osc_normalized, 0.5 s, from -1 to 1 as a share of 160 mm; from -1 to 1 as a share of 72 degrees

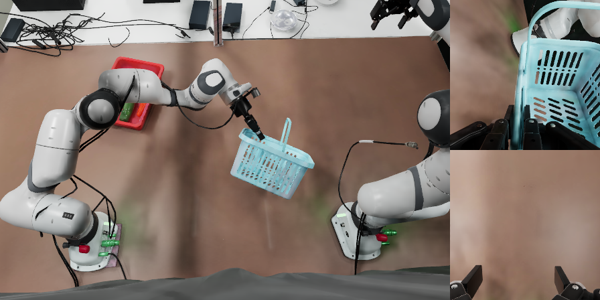R 569 -569 465, -4 -2 -100, 3 -100 2, 88. L 312 -152 176, -75 -55 -37, -53 14 84, 15. Camera -185 16 1182, 40 -2 -92, -4 -100 1

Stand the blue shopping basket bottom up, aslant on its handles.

[0.000, 0.000, 0.000, 0.000, 0.000, 0.000, -1.00, 0.158, 0.058, -0.002, 0.231, 0.381, 0.206, 1.00]
